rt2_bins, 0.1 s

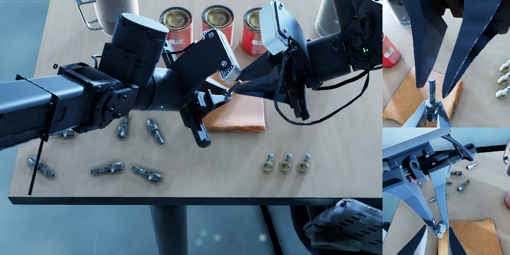R 430 -69 107, -6 91 -41, 99 0 -14, 21. L 425 -39 80, 36 -74 -56, -92 -37 -11, 12. Camera -6 -11 698, 52 2 -86, 3 -100 0

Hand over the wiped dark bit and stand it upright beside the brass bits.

0 128 129 128 128 128 128 255 128 128 128 128 128 128 255
